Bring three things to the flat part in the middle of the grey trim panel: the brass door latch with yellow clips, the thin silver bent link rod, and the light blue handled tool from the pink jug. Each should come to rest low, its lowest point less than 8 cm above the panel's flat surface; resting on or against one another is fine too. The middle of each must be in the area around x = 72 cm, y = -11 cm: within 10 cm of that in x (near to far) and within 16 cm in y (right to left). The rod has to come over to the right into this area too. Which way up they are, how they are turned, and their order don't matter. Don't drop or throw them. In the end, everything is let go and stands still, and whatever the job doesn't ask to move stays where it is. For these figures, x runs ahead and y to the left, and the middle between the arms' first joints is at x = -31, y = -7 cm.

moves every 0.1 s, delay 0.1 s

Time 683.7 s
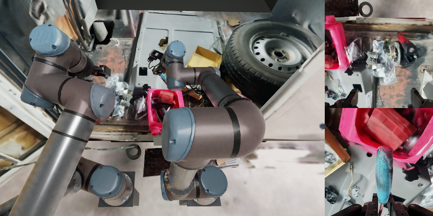C558 R502690429480588542410500457018 L435640369498589545400499498087

R518498622500510500490
R521504632500511500490
R518505603500509500490
R520511604500509500490
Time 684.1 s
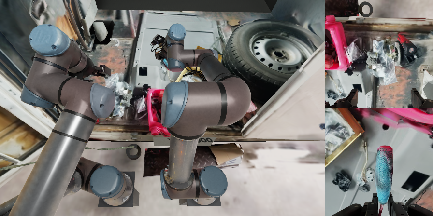C558 R506689458483588544407500464018 L435640369498589545400499498087

R522518605500509500490
R526525611499510500490
R530532615499511500490
R532538613499512500490
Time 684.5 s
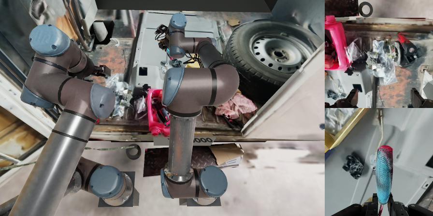C558 R512693484487588545404500471018 L435640369498589545400499498087

R534544606500512500490
R535548597500511500490
R534551587500511500490
R534553577500510500490
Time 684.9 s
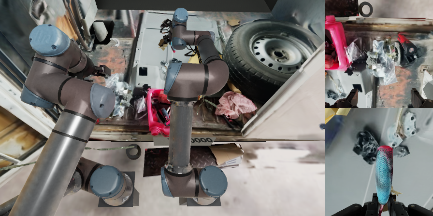C558 R520703509491588546402500481018 L435640369498589545400499498087

R532552566500509500490
R530551556500509500490
R528548546500508500490
R524543537500507500490
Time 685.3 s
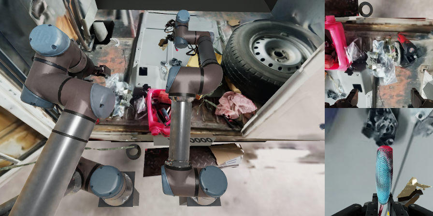C558 R528714525494588547401500488018 L435640369498589545400499498087

R521538529500506500490
R516531521500505500490
R512523515500503500490
R508516509
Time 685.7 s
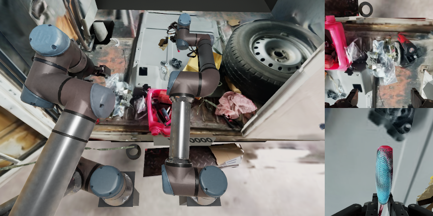C558 R532722532497588547400500493018 L435640369498589545400499498087

R504510505
R502506502
R501504501
R501503500
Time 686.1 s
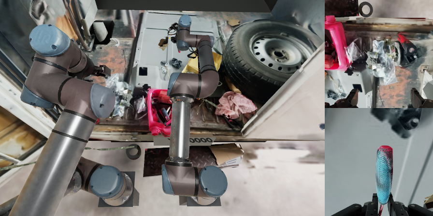C558 R533724533497588547400500493018 L435640369498589545400499498087

R500503500
R500503499
R500502499
hold
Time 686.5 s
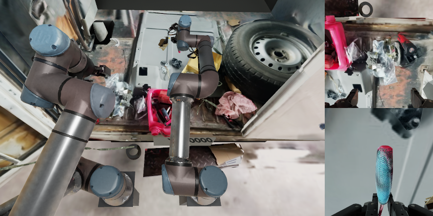C558 R534725533497588547400500493018 L435640369498589545400499498087

hold
hold
hold
R500498501
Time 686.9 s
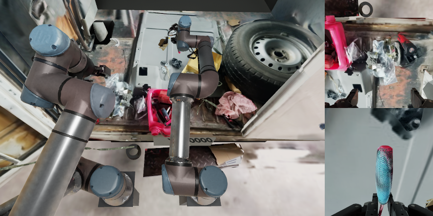C558 R534726532497588547400500493018 L435640369498589545400499498087

R500497501
R500497501
R500503501
R500510500
R500517500
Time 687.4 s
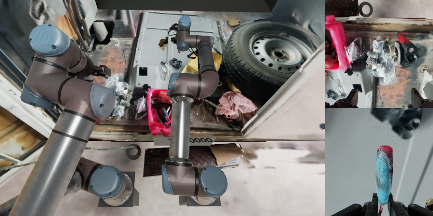C558 R534725533497588547400500493018 L435640369498589545400499498087

R500523500
R500526499
R500524499
R500520499
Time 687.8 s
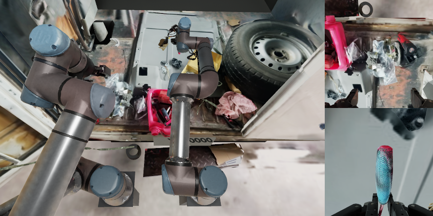C558 R534729533497588547400500493018 L435640369498589545400499498087

R500517499
R500513499
R500511499
R500509499499500500527
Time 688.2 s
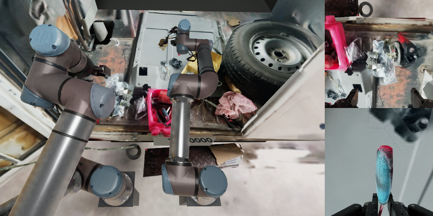C558 R534731533497588547400500493018 L435640369498589545400499498087

R500508499499500500527
R500507499499500500527
R500505499499500500527
R500498500499500500525
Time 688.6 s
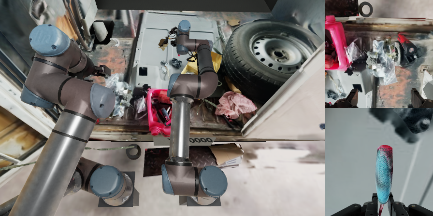C558 R534733533497588547400500493036 L435640369498589545400499498087

R500491500500500500508
R500484500
R500480500
R500474500
